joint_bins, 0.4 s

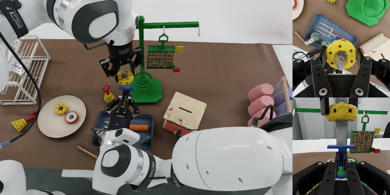R joints 61 14 17 -122 -97 92 135, 382 90 234, 99 -10 0, -10 -99 0, 12. L joints -73 -8 27 -101 3 93 -71, 400 90 322, -4 0 -100, 48 -87 -2, 59. Camera -14 -2 856, 52 2 -85, 3 -100 0

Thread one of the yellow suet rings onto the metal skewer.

128 128 128 128 128 128 128 0 128 127 128 121 128 134 128 171
